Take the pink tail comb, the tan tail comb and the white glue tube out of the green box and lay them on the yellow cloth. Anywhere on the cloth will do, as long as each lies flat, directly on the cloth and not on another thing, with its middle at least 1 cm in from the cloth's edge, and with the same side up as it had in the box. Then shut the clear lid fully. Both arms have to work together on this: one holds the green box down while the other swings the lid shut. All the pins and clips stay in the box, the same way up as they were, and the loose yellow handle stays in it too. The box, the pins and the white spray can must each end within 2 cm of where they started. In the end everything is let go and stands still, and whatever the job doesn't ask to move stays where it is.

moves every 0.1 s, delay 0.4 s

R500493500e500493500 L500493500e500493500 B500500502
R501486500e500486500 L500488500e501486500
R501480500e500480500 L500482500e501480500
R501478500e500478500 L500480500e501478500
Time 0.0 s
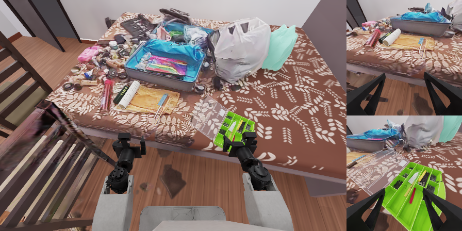C555 R571652329497537593600504501089e566640169 L452652326499538593600500501089e459639167 E500555

R501478500e501478500 L500478500e500478500
R500477500e500478500 L500478500e500478500
R500477500e500477500 L500478500e500478500
R500478500e500477500 L500478500e500477500
R501478499e500477499 L500478500e500477500
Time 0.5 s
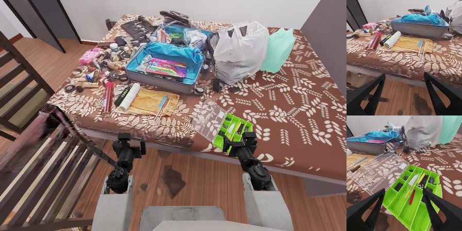C556 R572655327497537593600504501089e567644168 L452655325499538593600500501089e460643166 E500555

R501477500e500477500 L500477500e500478500
R500477500e500478500 L500477500e500478500
R500477500e500478500 L500478500e500478500
R500477500e500477500 L500478500e501477500
R500477500e500477500 L501478500e500477500
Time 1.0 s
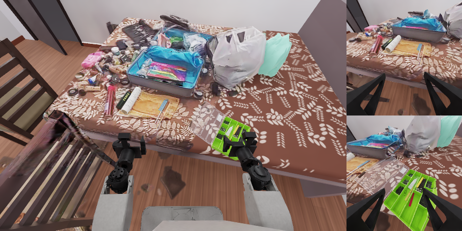C556 R575651322498537593600504500089e569640162 L455650320499538593600500501089e462639161 E500555

R500477500e500477500 L501477500e500477500
R500478500e500478500 L500477500e500478500
R501478500e501478500 L500477500e500478500
R501478500e501478500 L500478500e500478500
R500477500e500477500 L500478500e500477500
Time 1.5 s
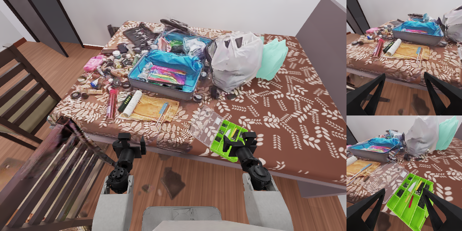C556 R572653325497537593600504501089e567642166 L452652323499538593600500501089e460641164 E500555

R500477500e500477500 L500478500e500477500
R500477500e500477500 L500477500e500477500
R500477500e500477500 L500477500e500478500
R500477500e500478500 L500478500e500478500
R500478500e500478500 L500478500e501478500
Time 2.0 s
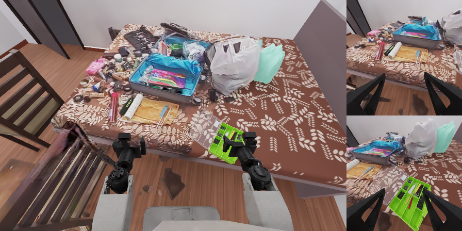C556 R571653326498537593600504501089e566642167 L452652324499538593600500501089e458641165 E500555

R500478500e500477500 L500477500e501477500
R500478500e500477500 L500477500e500477500
R500477500e500477500 L500477500e500477500
R500478500e500478500 L500477500e500478500
R500478500e500478500 L500478500e500478500
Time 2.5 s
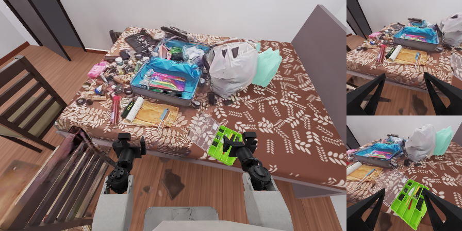C556 R573652327497537593600504502089e569641168 L454651324498538593600500502089e462640165 E500555

R500477500e500477500 L500478500e500477500
R499477500e500477500 L500478500e500477500
R500477500e500477500 L500477500e500477500
R500478500e500478500 L500478499e500478500
R500478500e500478500 L500478499e500478500
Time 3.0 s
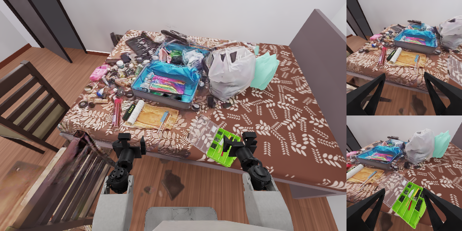C556 R572651326498537593600504500089e567640167 L453650325499538593600500500089e459639166 E500555

R500477500e500478500 L501478500e500478500
R500477500e500477500 L500477500e500477500
R500478500e500477500 L500477500e500477500
R500478500e500477500 L500477500e500477500
R500477500e500477500 L500477500e500478500
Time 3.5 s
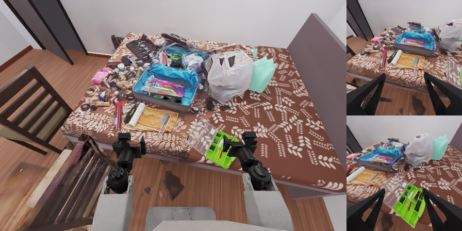C556 R574653325498537593600504501089e569642165 L455653322499538593600500501089e462641164 E500555

R500477500e500477500 L500477500e500478500
R500477500e500478500 L500478500e500478500
R500477500e500477500 L500478500e500478500
R500478500e500477500 L500478500e500477500
R500478500e500477500 L500477500e500477500
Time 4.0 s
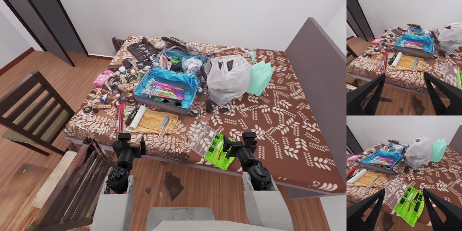C557 R571654322497537593600504501089e567643163 L452653319498538593600500501089e460642161 E500555

R500477500e500477500 L500477500e500478500
R500477500e500478500 L500477500e500478500
R500477500e500478500 L500477500e500478500
R500478500e500477500 L500477500e500478500
R500478500e500477500 L500477500e500477500
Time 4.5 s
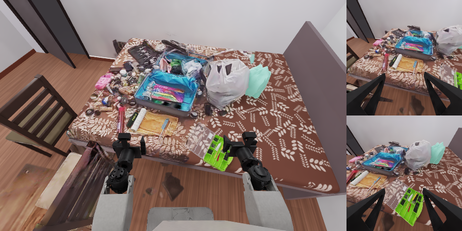C556 R574654329497537593600504501089e570643170 L455653326498538593600500501089e463642167 E500555

R500477500e500477500 L500478500e500477500
R500483500e500483500 L500484500e500483500
R500490500e500491500 L500490500e500491500
R500496500e500496500 L500496500e500496500
Re500497500 L500498500e500497500
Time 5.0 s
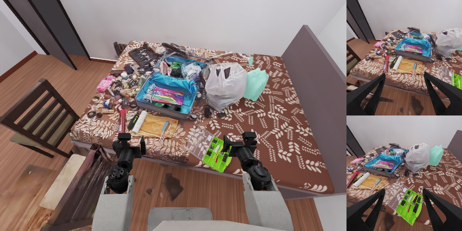C556 R573651324499537593600504500089e566640165 L453650323500538593600500500089e459639164 E500555

Re500497500 L500498500e500498500
Re500498500 Le500498500
L500498501
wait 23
B501499494
B503499489
B504499484
B505498482
B506498481
B506498481
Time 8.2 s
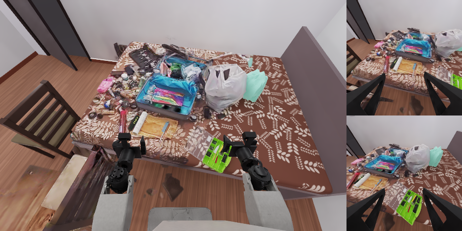C556 R572653325499537593600504500089e565642165 L453652323500538593600500500089e458641165 E500555

B506498481
B506498482
B506498482
B506498482
B506498481
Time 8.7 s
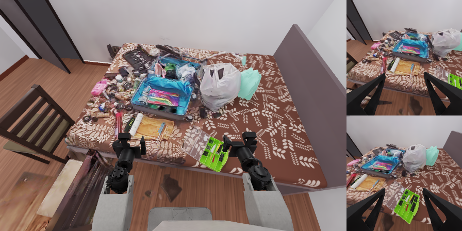C556 R573654325498537593600504501089e567643166 L453653323499538593600500501089e460642164 E500555

B506497481
B507497481
B507497482
B507498482
B506498482
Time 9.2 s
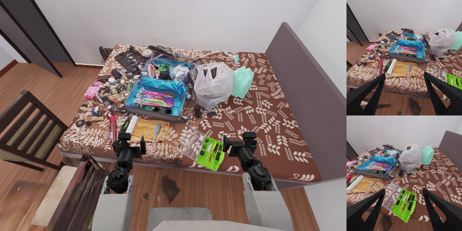C556 R575659322498537593600504501089e570648162 L456659319499538593600500501089e463647161 E500555

B506498482
B506498481
B506498481
B506498481
B506498481
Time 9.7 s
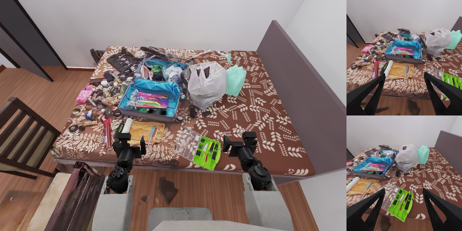C555 R570657328498537593600504501089e565646169 L451656326499538593600500501089e458645167 E500555

B507498482
B507498482
B507498482
B506498481
B506498481
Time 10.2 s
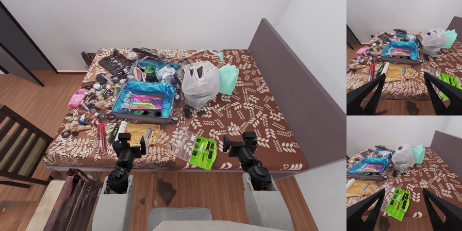C556 R573650325498537593600504500089e567639166 L454649323500538593600500500089e459638165 E500555

B506498481
B506498482
B507498482
B507498482
B507498482
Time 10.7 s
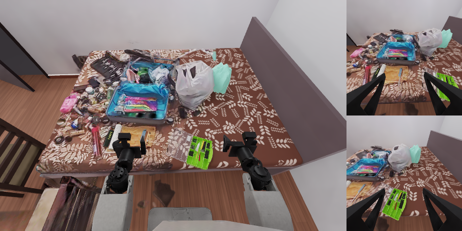C556 R572651328498537593600504501089e567640169 L453651326499538593600500501089e460639168 E500555

B506498481
B506498481
B506498481
B507498481
B507498482
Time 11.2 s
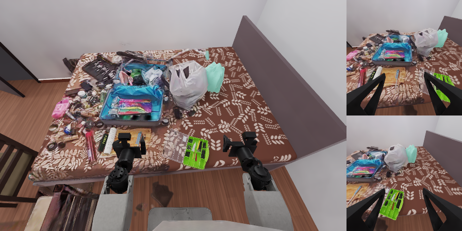C555 R576649331498537593600504501089e571638172 L457648328499538593600500501089e464637170 E500555

B507498482
B506499482
B506499482
B506499481
B507498481
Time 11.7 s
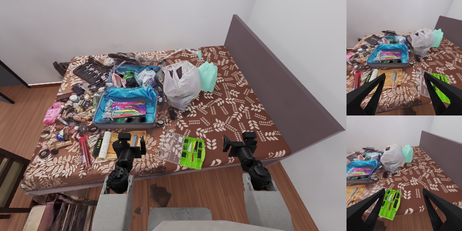C556 R571654325497537593600504502089e567642166 L452653322498538593600500502089e460641163 E500555

B507498481
B507498482
B506498482
B506498482
B506498482
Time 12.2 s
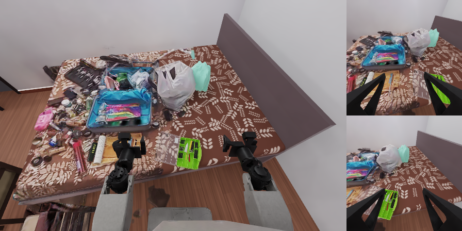C556 R573653327498537593600504501089e568642168 L454652324499538593600500501089e461641166 E500555

B507499481
B507499481
B507499481
B506498481
B506498482
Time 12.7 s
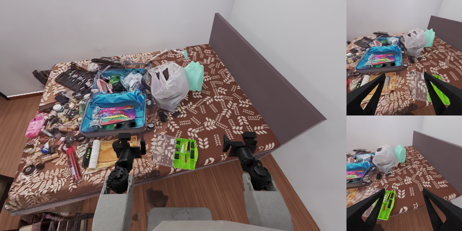C556 R574656327498537593600504500089e569645168 L455655325499538593600500501089e462644166 E500555

B506498482
B507499482
B507499482
B507499481
B506498481
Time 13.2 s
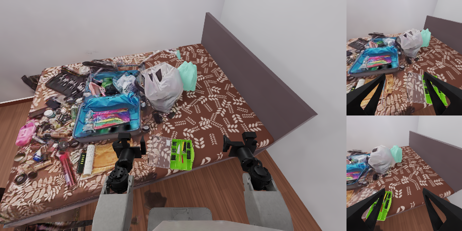C556 R574653325498537593600504501089e569641166 L455652323499538593600500501089e462640164 E500555

B506498481
B506498482
B507499482
B507499482
B507499481
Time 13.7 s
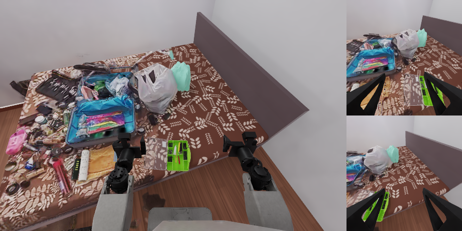C555 R574655324498537593600504501089e569644165 L454655322499538593600500501089e461643163 E500555

B507499481
B506499481
B506499482
B506499482
B507498482
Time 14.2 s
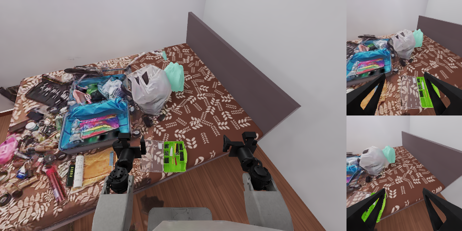C556 R572653325498537593600504501089e567642166 L453652323499538593600500501089e460641165 E500555

B505499487
B504499493
hold
hold
hold
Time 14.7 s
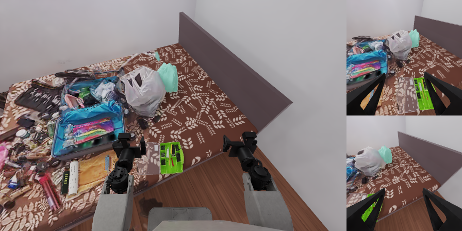C556 R571656326498537593600504501089e566644167 L452655324499538593600500501089e458643165 E500555

hold
L502500500e500499500
L506504503499500498500e498500503
L513509508498500495500e496502508
L520515512497501493500e493505514
L525520515495502492500e491506518
L530525516494502491500e489507521
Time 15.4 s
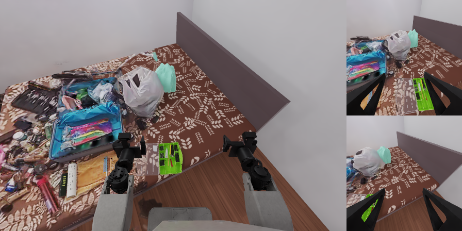C556 R570656326497537593600504501089e566644167 L452655324499538593600500501089e458644166 E500555

L534529516492501491500e487507524
L538534515490502491500e486507527
L540538513489503492500e484507530
L539541510487503494500e483507531
L538544506485504495500e482506533
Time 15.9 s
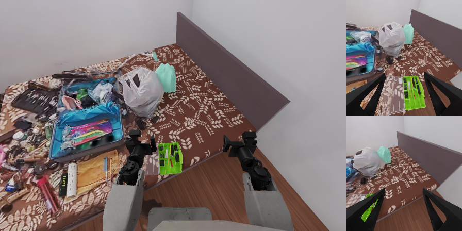C556 R570656326497537593600504501089e566644167 L465666330506545589599485501089e455647173 E500555

L535545502484504497500e482505534
L530546498484503499500e482503534
L525547494483503500500e482502534
L518548490483504502500e481500533
L509546488483504505500e481499533
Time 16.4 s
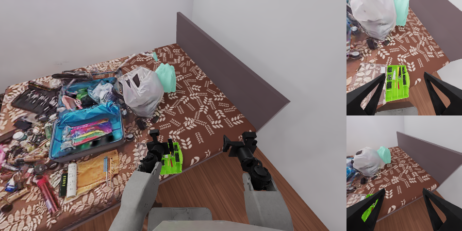C556 R570656326497537593600504501089e566644167 L487688333518563575596471501089e448650187 E500555

L502543487484503506500e482498531
L497539487485503506500e484497529
L492534487486502507500e485496526
L488530487488502507500e486496523
L487524489490502506500e488495520
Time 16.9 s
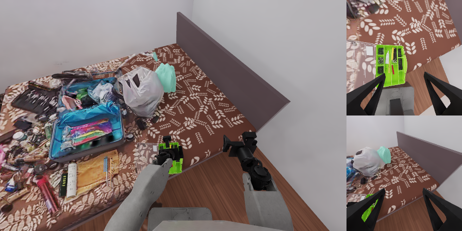C556 R570656326497537593600504501089e566644167 L499713326521584550596473505089e439652202 E500555

L486519491491501506500e490496516
L488513495494501505500e493496512
L493506499497500503500e496497508
L496502500e498498503
hold
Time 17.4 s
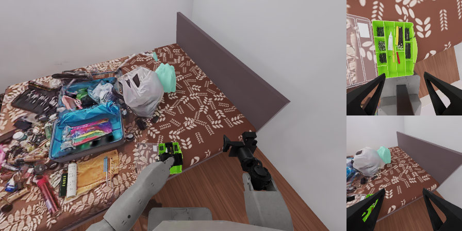C556 R570656326497537593600504501089e566644167 L497730317513595528599484506089e433651213 E500555

hold
hold
hold
hold
hold
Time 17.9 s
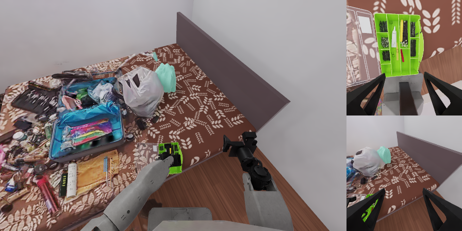C556 R570656326497537593600504501089e566644167 L495733316510597524599488506089e432650216 E500555

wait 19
L503507502497500503460
L507516503495499507460
L513522506492498509460
L521524506491499509460
L517521507494499507476
L512518506496499504492
L504513504e508497515
L501510501e501497510
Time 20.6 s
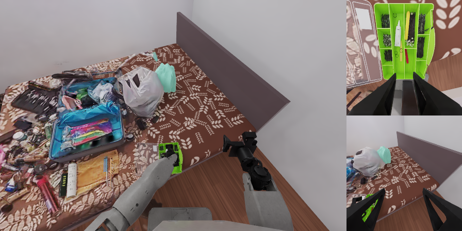C556 R570656326497537593600504501089e566644167 L493740317499598517600499509039e438651221 E500555

L499503502
L499499502
L500498501
L500498501
hold
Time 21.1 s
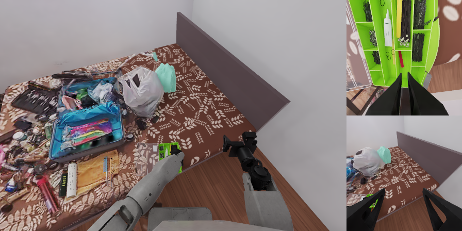C556 R570656326497537593600504501089e566644167 L499750318492599509599507509013e449651230 E500555

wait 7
L500502500499500501500
L500504501499499502500
L499504501
L503504500498500502500
L501505500498500503500
L501505500
L501504500499500502500
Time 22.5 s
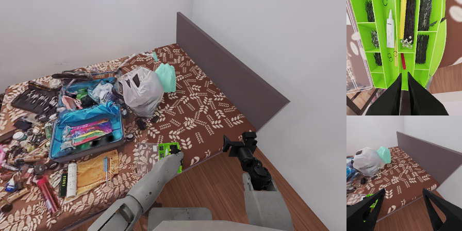C556 R570656326497537593600504501089e566644167 L497751319491599509599508510013e449651231 E500555

L499506498
L501505499498500502500
L500505500498501502500
L501505500499501502500
L500504500499500502500
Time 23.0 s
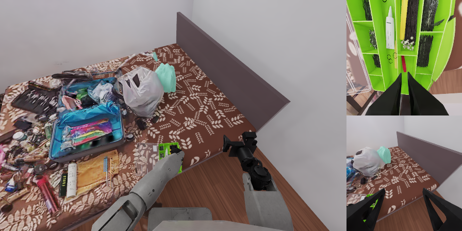C556 R570656326497537593600504501089e566644167 L497754319488599507599511511013e452651234 E500555

L500505498
L500506499
L500505499500501501500
L499504499
L500504499
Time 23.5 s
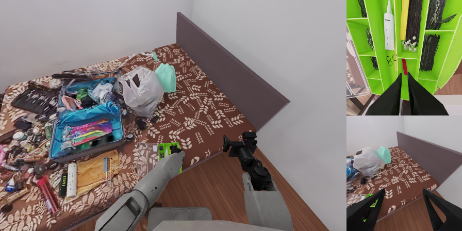C556 R570656326497537593600504501089e566644167 L496757319484599504598515510013e455650236 E500555

L499504499
L499503499
L499503498
L499503497
L499503496
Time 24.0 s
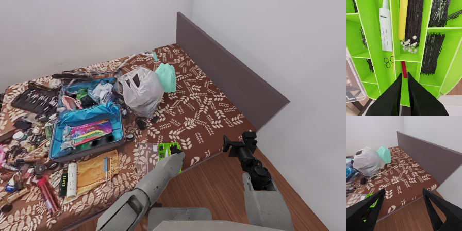C556 R570656326497537593600504501089e566644167 L496760319484599504598515510013e456650238 E500555

L500500500
hold
L500500499
hold
L500501499501500496500
L501502498501500491500
